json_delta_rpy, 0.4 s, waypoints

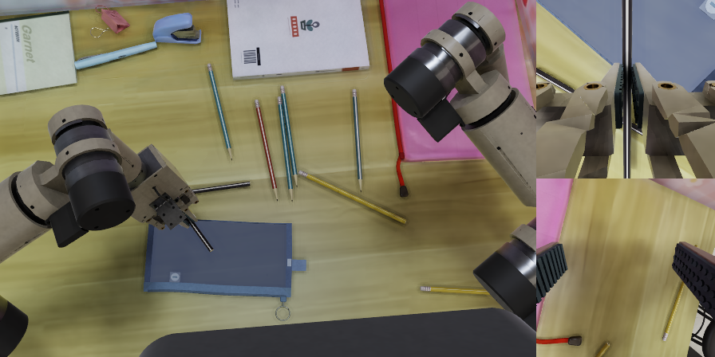R 373 -347 105, -20 -41 -89, -93 -22 30, 76. L 357 131 44, -5 -23 -97, -52 84 -18, 6. Camera 99 27 901, 34 -3 -94, -8 -100 0

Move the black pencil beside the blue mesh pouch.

{"left": {"position": {"x": -66.9, "y": -146.4, "z": 0.3}, "rotation": {"roll": -5.4, "pitch": -3.4, "yaw": -1.2}, "grip": 0.00}}
